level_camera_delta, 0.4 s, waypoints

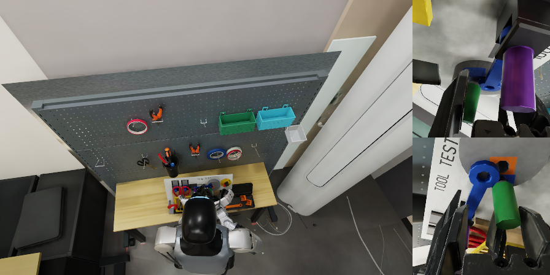R 15 1142 423, -38 44 81, 40 87 -29, 46. L -6 1141 444, 44 30 85, -12 -91 39, 40. Camera 1328, 0 82 57, 100 0 0

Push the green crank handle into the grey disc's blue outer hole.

R511505502499504498501 L499498501501499502501
